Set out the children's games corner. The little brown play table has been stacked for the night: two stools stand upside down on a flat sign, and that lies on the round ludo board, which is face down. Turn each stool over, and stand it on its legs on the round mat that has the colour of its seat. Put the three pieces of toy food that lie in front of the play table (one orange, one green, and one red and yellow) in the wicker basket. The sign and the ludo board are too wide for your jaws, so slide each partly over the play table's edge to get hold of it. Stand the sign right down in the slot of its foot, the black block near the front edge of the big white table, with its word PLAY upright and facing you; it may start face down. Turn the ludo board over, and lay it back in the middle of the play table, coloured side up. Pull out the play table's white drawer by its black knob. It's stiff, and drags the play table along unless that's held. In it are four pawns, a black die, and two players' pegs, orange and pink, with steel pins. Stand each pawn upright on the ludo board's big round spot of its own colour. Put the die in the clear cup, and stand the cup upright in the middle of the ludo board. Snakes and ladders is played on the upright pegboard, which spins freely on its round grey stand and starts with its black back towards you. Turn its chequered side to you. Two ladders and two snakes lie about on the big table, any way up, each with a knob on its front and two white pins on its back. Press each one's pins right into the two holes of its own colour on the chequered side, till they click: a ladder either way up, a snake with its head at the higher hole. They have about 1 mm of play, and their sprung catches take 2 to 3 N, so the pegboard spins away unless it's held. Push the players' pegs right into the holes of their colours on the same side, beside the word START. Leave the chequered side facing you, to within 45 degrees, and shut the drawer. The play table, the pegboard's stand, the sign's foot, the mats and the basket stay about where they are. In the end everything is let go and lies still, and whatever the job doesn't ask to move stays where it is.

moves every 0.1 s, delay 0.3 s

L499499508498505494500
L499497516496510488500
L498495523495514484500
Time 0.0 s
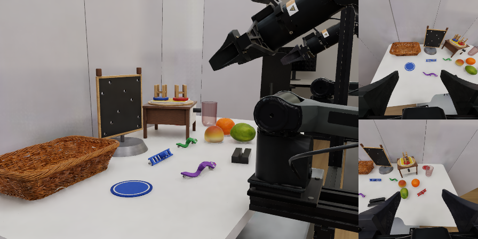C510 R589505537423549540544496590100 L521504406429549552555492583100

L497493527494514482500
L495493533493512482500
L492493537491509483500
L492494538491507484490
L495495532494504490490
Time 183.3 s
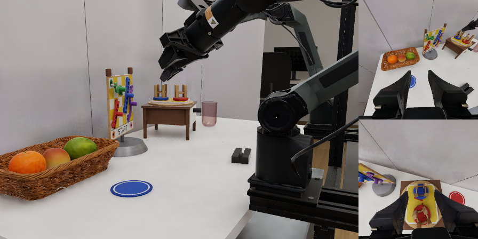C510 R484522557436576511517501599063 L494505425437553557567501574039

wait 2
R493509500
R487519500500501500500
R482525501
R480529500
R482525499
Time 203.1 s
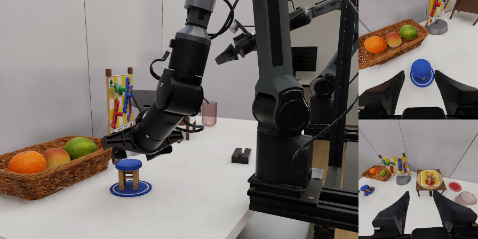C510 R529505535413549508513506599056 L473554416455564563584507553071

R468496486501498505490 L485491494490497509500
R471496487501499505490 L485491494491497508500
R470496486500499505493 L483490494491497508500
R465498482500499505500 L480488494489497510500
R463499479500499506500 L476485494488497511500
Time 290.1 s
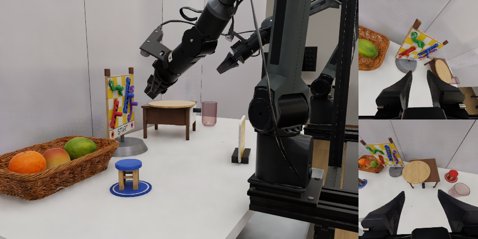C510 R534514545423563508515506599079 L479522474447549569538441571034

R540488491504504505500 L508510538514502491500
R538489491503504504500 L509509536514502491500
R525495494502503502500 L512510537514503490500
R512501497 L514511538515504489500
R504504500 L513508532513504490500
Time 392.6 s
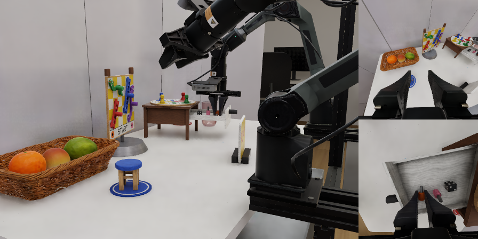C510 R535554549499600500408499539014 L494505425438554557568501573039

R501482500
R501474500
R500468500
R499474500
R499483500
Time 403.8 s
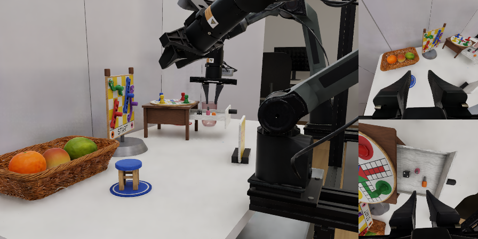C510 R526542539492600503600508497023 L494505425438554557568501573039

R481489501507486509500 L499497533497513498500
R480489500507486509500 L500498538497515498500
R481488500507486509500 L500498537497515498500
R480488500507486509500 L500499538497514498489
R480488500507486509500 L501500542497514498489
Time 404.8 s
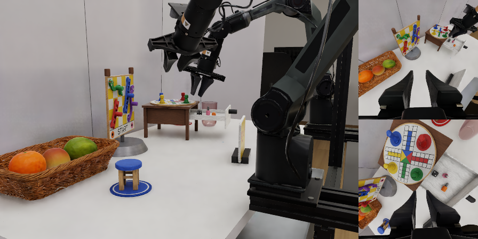C510 R513534537467594510588526539027 L495509452468566568590498544029

R485490499505490508500 L505502534499509500500
R483488498504489509500 L506504537499509500500
R481487497505487510500 L507505543499511500500
R485490497504490508500 L506504533500508500500
R485490498504491508500 L507504533500508501500
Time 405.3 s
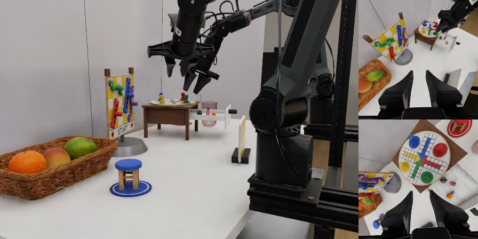C510 R508531536458590510578530555040 L497512467482570569596498528029

R484489498504490508500 L509506537500508501500
R482487497505488509500 L511507542500510501500
R484488498504490508500 L509505533500508500500
R484489498504490508500 L510505532500507501500
R483488499504490508500 L512507535500508501500
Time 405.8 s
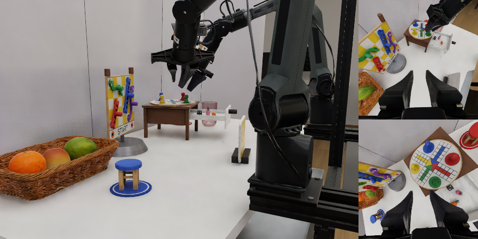C510 R503528535450586508565532569040 L500517481491572569599497515029

R481487499504488509500 L515510540500509501500
R484490500503491508500 L511507531500507501500
R484492501504491508500 L512507531501507501500
R484493501504491508500 L515508534502507501500
R482492501505489508500 L518511539501508501500
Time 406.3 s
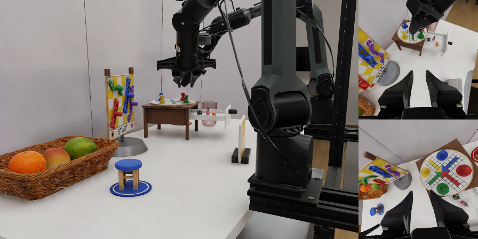C510 R498524533442582504552533579040 L504521494498573568600498505029

R484494501504492507500 L514507530501506501500
R484494501504491507500 L515508529501506501500
R483494501504491507500 L517510531502507502500
R481492501504489508500 L520513536502508502500
R485494502503492507500 L516509528502506501500
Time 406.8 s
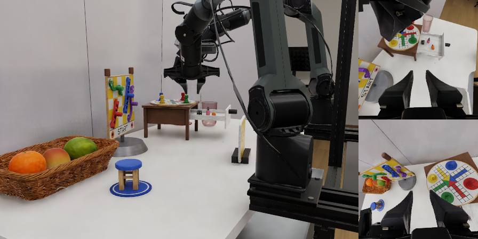C510 R493520531435576498535532588040 L509528508505574567600499494029

R485494502504492507500 L518509528502506501500
R484494502505491507500 L519509530502506501500
R482493501505490508500 L523512535503508502500
R485495502504493507500 L519509527502506501500
R485494502504492507500 L520510526502506501500
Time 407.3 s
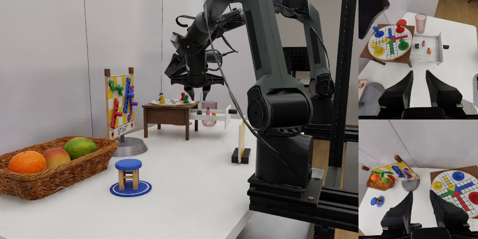C510 R489517530430571491519530593040 L516535519510574566599500485029

R483494503504491507500 L522511528503506501500
R482493503505490508500 L525514531503507502500
R487496502504492505500 L521510524503506501500
R485495501505490506500 L513503514502503501500
R481492499506486508500 L506496507
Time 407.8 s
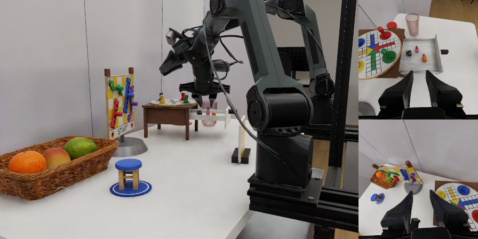C510 R483514529425565484502526597040 L523542530515574566597502476029

R478490498507482510500 L502493505
R477489497507481511500 L502493504
R479490497507482510500 L502494504
R481492498506484509500 L502494503
R484494499505487507500 L502495503
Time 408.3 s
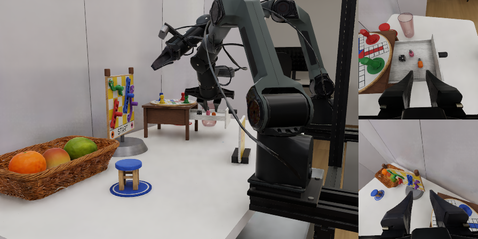C510 R477510527423559475482518597040 L527546534517573566596503472029

R490499500502492504500 L502497501
R492500501502494503500 L501498501
R492500502501495503500
R491499502502494503500
R491499502502494503500
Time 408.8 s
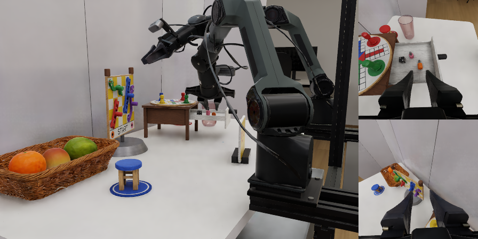C510 R470505526423552462459506591040 L528545535517573567596503472029

R491499502502494503500
R492499502501495503500
R494501502500497501500
R496503503
R497504504
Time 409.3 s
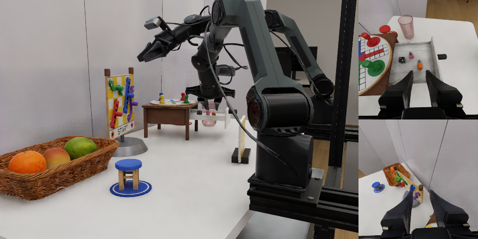C510 R467503525425549457450500587040 L528545535517573567596503472029

R498505504
R498505505
R498505505
R498504504
R498502503
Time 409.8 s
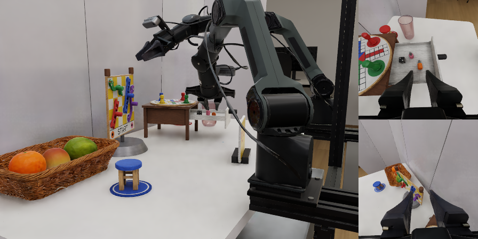C510 R466502524425549454447499585040 L528545535517573567596503472029

hold
hold
hold
hold
hold
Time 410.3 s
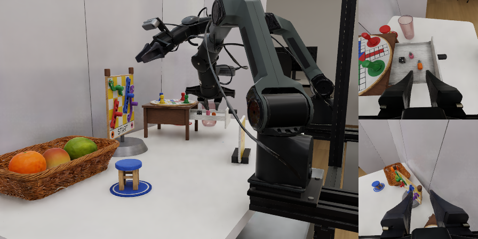C510 R466504526425549455448500585040 L528545535517573567596503472029

R494505495 L502505505501496499500
R488510490 L504512511501493499500
R484513487 L506516514500492499500
R484514485 L506521513499494499500
R486511487 L504520511499497499500
R488509490 L502517509
R492506494 L500512505
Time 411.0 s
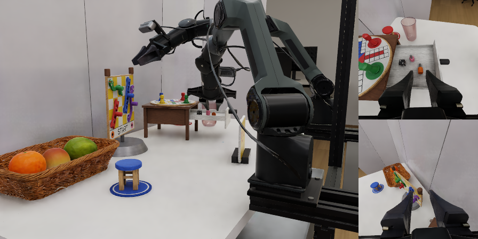C510 R462507523425549454448501586040 L529546538513571569598504478029

R496503497 L501508502
R498502499 L501506501
L501506500
R499501499502500501460 L501506500499499500471
R499501499502500501460 L501507499499500500471
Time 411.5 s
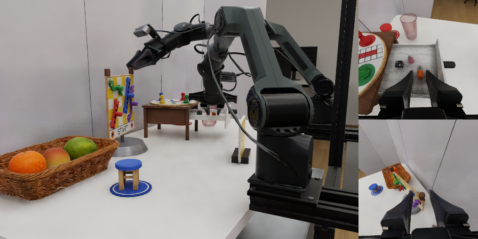C510 R459509520425548454448502586040 L530550541512571569598503480029

R500501499502500501476 L501505499499500500485
R501506499501500499495 L500505499499500500490
R501504500 L500505499499500500490
R501504499 L501504499499500500490
R502504499 L500504499
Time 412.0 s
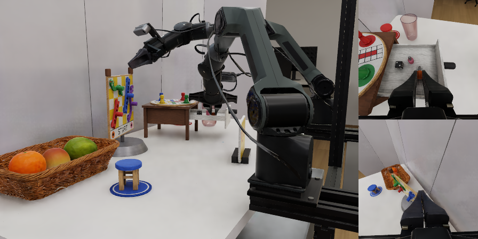C510 R458508520424547455449500586000 L530550541511571569598503481011

R502503500 L500504499
R501503499 L501504499
R501503500 L501493498
R501503500 L501483498
R501502499 L501485498
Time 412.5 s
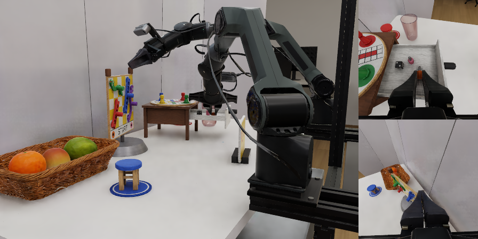C510 R458508520424547455449500586000 L530550541511571570598503481011

R508503497 L501478498
R513503494 L501472499
R514504494 L501468500
R508503496 L500469501
R507503495 L500474502503500500490
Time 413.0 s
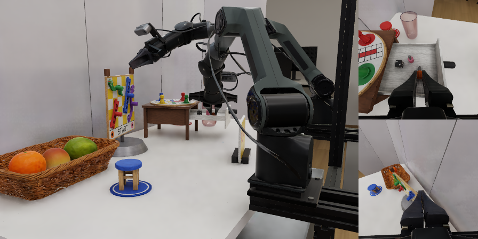C510 R460508520424548455449500586000 L530550540511573567598503481011

R507504495 L500479502503500500490
R507504495 L500481502503500500490
R507504495 L500481502503501500490
R507504495 L500481502503501500490
R506504495 L500484502
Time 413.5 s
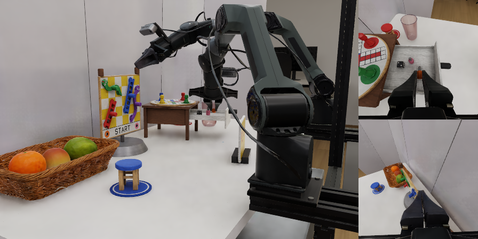C510 R464508518425548455449499586000 L530546540511574567598502481011

R503504497 L499490501
R501504499 L499496500
R500500500500500500500 L500500500
L500500500
hold
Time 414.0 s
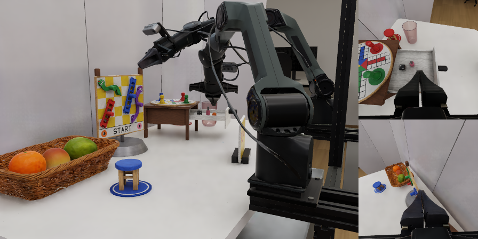C510 R467508516425548455449499586000 L530542541512572568598503480000

hold
R500500500500500500536 L499505497500500500529
R500500500500500500536 L498509495500500500529
R500500500500500500525 L498511494500500500519
R500500500500500500506 L498509496
L497507496
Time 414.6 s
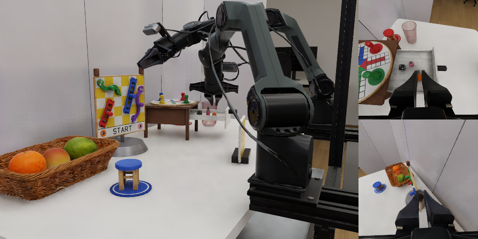C510 R467508516424548455449499586020 L531542541512572568598503479017

L495507496
L495508495
L494509495
L494509495
L495506497
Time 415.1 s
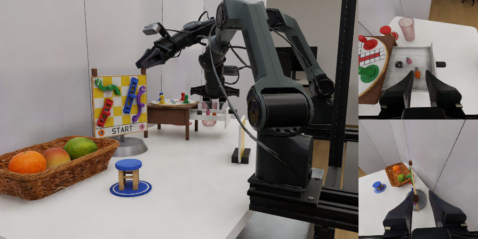C510 R467509516424548455449499586035 L531545539514572568598502478028

L496503498
L496502499
L496502499
L496502499
L496502499
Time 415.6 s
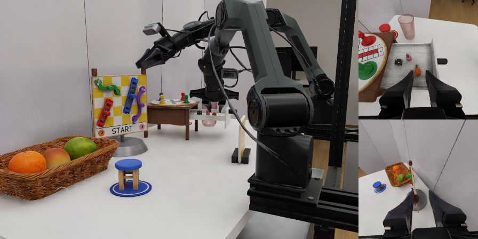C510 R467509516424548455449499586035 L531547537514572568597503478028

L497502499
L498501500
hold
hold
hold
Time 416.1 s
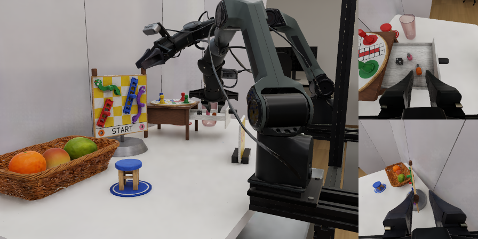C510 R467509516424548455449499586035 L530547537513572568598503479028

R502501496 L500504501500496500500
R505502492 L500508503500493499500
R506505491 L501510504500492498500
R505507493 L503512505500494499500
R502510496 L507515505499497499500
R501512498 L507517505
R500512499 L506514503
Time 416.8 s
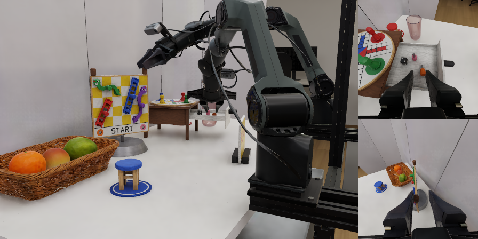C510 R468509514425548455448499586035 L528547538508571571599502487028

R500512499 L505508503
R500512499 L505505503
R500512499 L505504503
R500512499500500498492 L505505502499501501494
R500512499500500498492 L505506502499501501494
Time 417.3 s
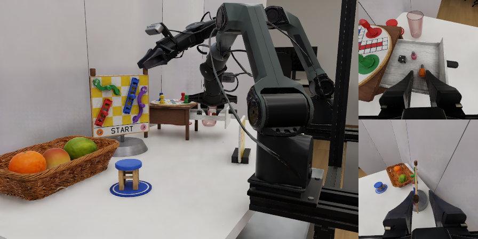C510 R469508513424546455448498586035 L528550539506571570599501490028

R501511499500500498495 L505505501
R501510499 L503503501
R501510499
R501510499
R501510499 L500499500500500500494
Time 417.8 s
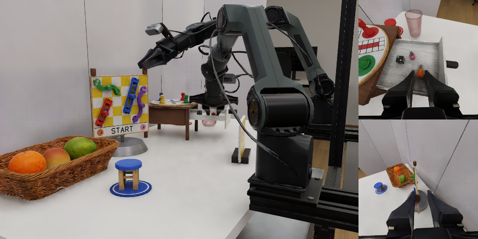C510 R469508513423546455449499586028 L529552539506572569599502489023

R501510499 L500500500500500500494
R501510499
R501510499
R501510499
R501509499
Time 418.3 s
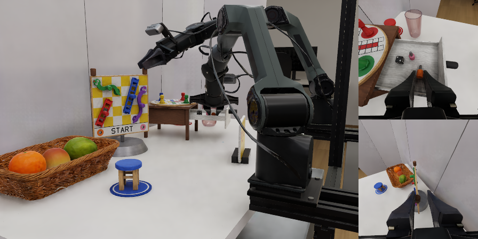C510 R469508513423546455449499586028 L529552540506572569599502489017

R501510499501500498493
R501510499501500498493
R501510499
R501510499
R502510498
R502509498
R502509498 L500500500500500500483
